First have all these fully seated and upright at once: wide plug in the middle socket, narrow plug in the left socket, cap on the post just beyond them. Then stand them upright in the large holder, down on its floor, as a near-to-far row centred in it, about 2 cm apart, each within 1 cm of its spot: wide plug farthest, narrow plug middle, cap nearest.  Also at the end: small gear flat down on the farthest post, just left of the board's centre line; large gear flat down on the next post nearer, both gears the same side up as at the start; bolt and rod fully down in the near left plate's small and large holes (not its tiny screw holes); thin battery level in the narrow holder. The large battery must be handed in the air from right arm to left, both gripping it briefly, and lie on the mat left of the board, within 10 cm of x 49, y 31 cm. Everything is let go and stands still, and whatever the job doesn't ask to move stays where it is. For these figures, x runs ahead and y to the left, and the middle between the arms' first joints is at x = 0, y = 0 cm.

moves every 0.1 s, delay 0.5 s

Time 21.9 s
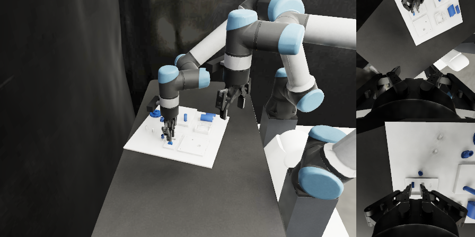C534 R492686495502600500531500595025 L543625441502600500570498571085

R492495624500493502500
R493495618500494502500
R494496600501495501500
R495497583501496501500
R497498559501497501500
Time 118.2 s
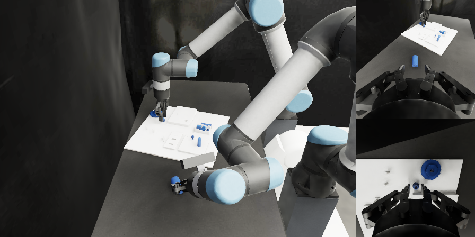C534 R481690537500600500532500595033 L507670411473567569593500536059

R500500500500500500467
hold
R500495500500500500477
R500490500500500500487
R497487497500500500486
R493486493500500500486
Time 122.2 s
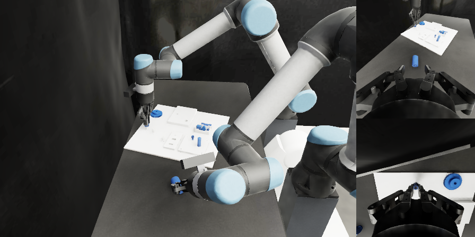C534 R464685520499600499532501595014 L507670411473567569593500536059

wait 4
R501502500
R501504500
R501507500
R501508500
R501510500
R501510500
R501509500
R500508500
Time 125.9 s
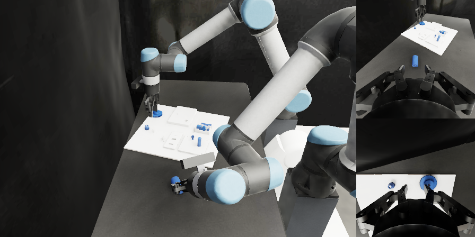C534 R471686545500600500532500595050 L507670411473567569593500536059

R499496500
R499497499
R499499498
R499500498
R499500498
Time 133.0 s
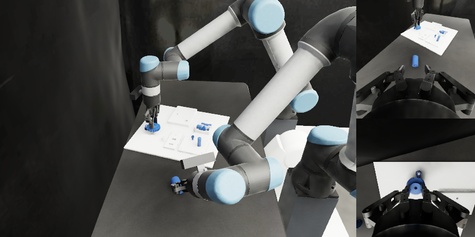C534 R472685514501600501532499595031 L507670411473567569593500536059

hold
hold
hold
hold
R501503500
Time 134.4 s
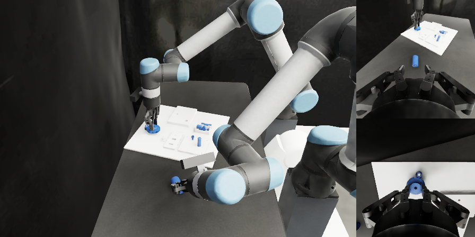C534 R472687514501600501532499595031 L507670411473567569593500536059

R500502500
hold
R501501500500500500514
R501501500500500500513
R501501500500500500513
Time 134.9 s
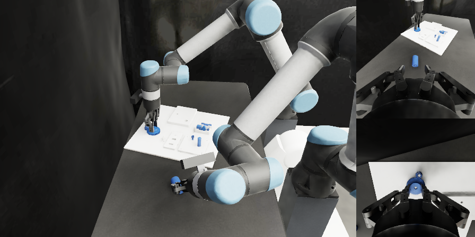C534 R472690514501600501532499595031 L507670411473567569593500536059

R501501500500500499513
R501501500500500499512
hold
R500496500
R499493499
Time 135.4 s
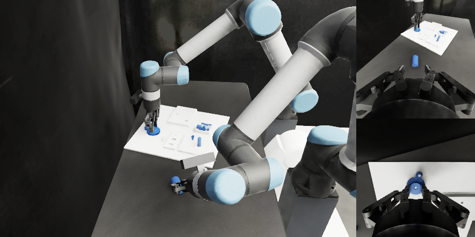C534 R472690514500600501532499595032 L507670411473567569593500536059

R499487499
R499482499
R500476500500500501515
R502472500500500501515
R513464501500500501515
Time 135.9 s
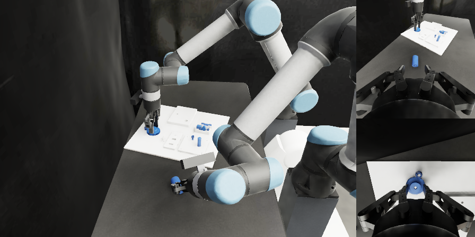C534 R472690514502600501532499595044 L507670411473567569593500536059

R523457502500500502515
R541446503500500502506
R557437505
R573430506
R584425507
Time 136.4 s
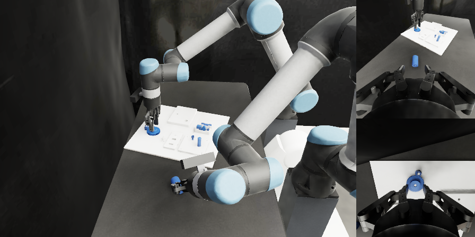C534 R473686514502600501532498595054 L507670411473567569593500536059

R588427507
R589431507
R578443507
R568455506499500501500
R550472504
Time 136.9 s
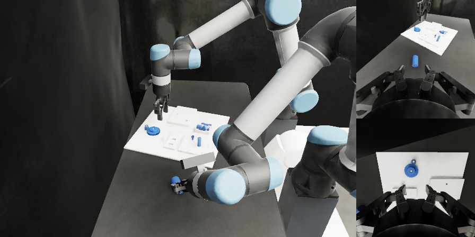C534 R488669516501600501532499595059 L507670411473567569593500536059

R535486503
R521493502
R511497501
R506498501
R503498501
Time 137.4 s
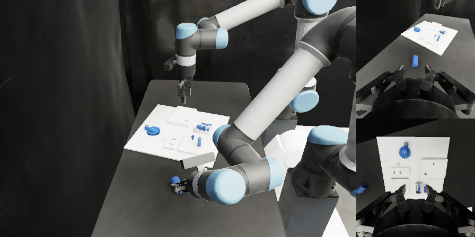C534 R512651518501600501532499595059 L507670411473567569593500536059

R501498501
R501498501
R500498500
hold
hold
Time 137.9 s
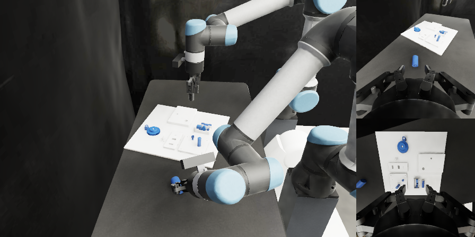C534 R517650518501600500532499595059 L507670411473567569593500536059

hold
hold
hold
hold
hold
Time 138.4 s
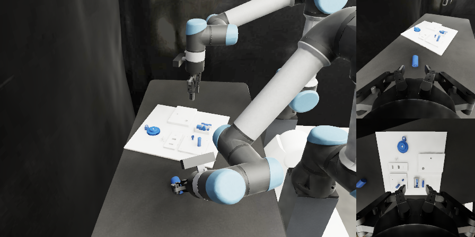C534 R517650518500600500532500595059 L507670411473567569593500536059

hold
hold
hold
hold
hold
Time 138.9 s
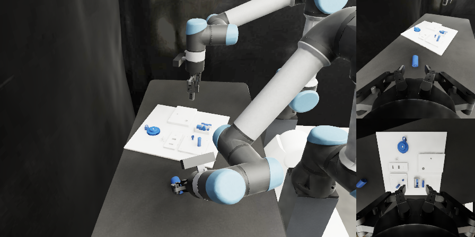C534 R517650518500600500532500595059 L507670411473567569593500536059

hold
hold
hold
hold
hold
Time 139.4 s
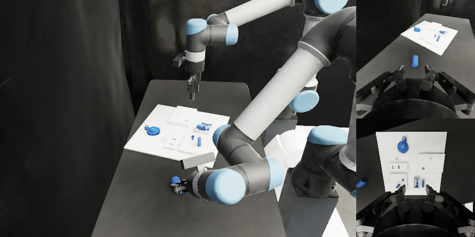C534 R517650518500600500532500595059 L507670411473567569593500536059

done
